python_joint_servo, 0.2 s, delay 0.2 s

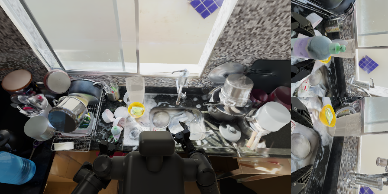R joints 43 -21 -1 -147 -14 25 5, 370 -162 273, 89 35 -30, 37 -93 1, 95. L joints 91 30 26 -162 27 -1 8, 266 226 343, 91 -24 -33, -26 -96 -1, 59. Camera -119 48 1413, 53 -1 -85, 2 -100 2
right.servo_j([0.749, -0.369, -0.023, -2.574, -0.243, 0.428, 0.087])
right.gripper.move(0.095)
left.servo_j([1.583, 0.522, 0.459, -2.835, 0.469, -0.022, 0.135])
left.gripper.move(0.059)

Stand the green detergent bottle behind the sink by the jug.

right.servo_j([0.643, -0.452, 0.077, -2.559, -0.232, 0.490, 0.165])
left.servo_j([1.330, 0.728, 0.371, -2.869, 0.547, 0.220, 0.218])
left.gripper.move(0.019)
